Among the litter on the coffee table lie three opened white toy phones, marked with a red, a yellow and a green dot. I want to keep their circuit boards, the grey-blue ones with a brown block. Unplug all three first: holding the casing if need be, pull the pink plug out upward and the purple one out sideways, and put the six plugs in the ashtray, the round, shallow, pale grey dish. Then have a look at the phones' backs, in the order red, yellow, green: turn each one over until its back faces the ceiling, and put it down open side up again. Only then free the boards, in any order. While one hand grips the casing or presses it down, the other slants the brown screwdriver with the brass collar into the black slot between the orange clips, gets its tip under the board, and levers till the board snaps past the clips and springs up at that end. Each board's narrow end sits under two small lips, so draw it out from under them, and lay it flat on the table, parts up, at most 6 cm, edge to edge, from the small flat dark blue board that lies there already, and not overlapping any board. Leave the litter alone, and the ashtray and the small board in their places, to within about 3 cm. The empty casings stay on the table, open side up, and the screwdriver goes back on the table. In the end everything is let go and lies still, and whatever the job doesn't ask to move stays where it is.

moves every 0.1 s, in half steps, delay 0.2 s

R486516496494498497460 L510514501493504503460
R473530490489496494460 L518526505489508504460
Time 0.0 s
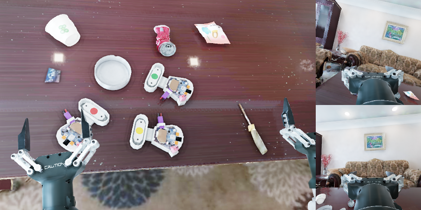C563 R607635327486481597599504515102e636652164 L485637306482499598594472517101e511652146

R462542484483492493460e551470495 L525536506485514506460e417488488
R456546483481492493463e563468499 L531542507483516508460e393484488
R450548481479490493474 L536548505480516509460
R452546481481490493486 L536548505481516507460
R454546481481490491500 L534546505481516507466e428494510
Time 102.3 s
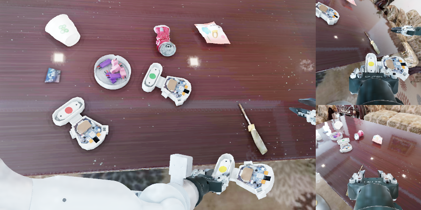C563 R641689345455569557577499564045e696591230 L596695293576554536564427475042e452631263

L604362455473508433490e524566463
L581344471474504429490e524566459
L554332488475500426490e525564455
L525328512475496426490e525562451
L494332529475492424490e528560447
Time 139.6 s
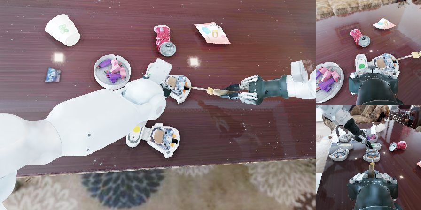C563 R594709358421560516520501598020e670623273 L551716372528574561592498461000e461626275

R500508498 L499468490
R501506496 L508452489495494491500
R501506496 L513444494494488485500
R501506496 L514450500498488486500
R500504498 L514462500498488486540
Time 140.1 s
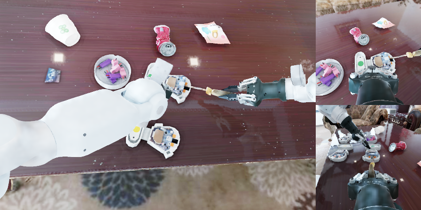C563 R593711359419557517521501598020e669625273 L551711368528576558594492465000e459625274

R500504498 L515472496496488485540
L512476498498490488533
L510476501499492490514
L508478503499494490500
L510482503499492490500
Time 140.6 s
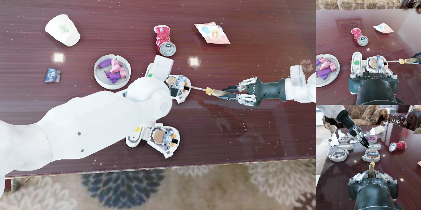C563 R593711359419557517521501598020e669625273 L554707365531576557595482474039e458626273

L510488501497492490500
L512490502497492490500
L507486507501494494500
L503486508
L504484511
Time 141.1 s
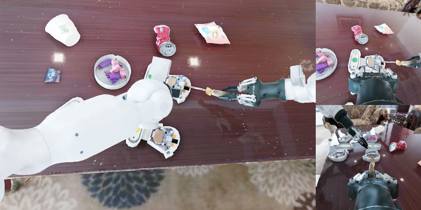C563 R593711359419557517521501598020e669625273 L555707364532576556595475480040e457627271

L504486511
L504486511
L501490508
L499492506
L499494504
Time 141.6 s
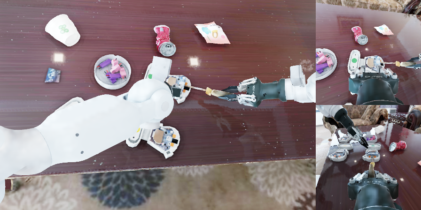C563 R593711359419557517521501598020e669625273 L556706364532576557595474480040e457628271

L499496504
hold
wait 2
L504510511
L507522521500502498500
L508530525
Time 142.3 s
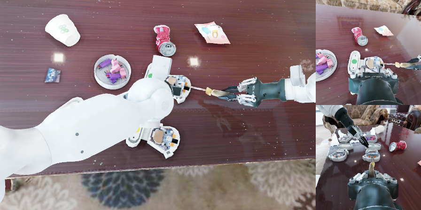C563 R593711359419557517521501598020e669625273 L556705365532575557595474480040e458628272

L501536520
L504532511
L503526505
L502520500
L502514498
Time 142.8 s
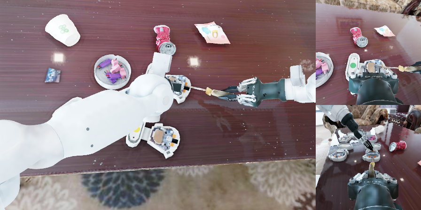C563 R593711359419557517521501598020e669625273 L558710371534574558594473479040e462629274

L501510496498502502460
L501508494498502502460
L501506496500500500471
L498506498500500500476
L499506496500500500476
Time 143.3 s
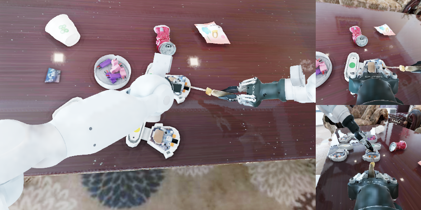C563 R593711359419557516521501598020e669625273 L559711371534575557594474479025e463630274

L499504496500500500476
L505502495
L513498494
L517496492
L524492491
R515490494500500498490 L525474492
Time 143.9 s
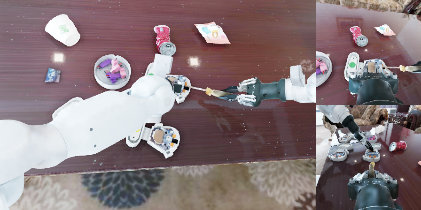C563 R593711359419557516521501598020e669625272 L559711371533575558594474479025e463630275

R528480490499500496490 L523456493
R540468488499502492490 L514444502
R538458489499502490490 L505448505
R523452493499500492490 L499470504
R506454499501498494490 L501484504
